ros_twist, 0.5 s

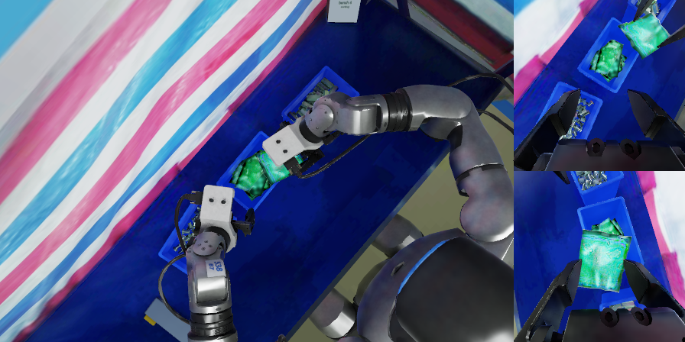R 295 -39 98, 7 54 -84, 98 -20 -5, 58. L 297 99 108, 21 -51 -83, -80 -58 15, 67. Camera 236 95 890, 10 -10 -99, -72 -70 0

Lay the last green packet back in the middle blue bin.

right_twist: {linear: {x: 0.038, y: 0.081, z: -0.047}, angular: {x: -0.11, y: -0.02, z: 0.31}}
right_gripper: {position: 0.018}
left_twist: {linear: {x: -0.046, y: 0.131, z: 0.022}, angular: {x: -0.23, y: 0.17, z: 0.32}}
left_gripper: {position: 0.075}
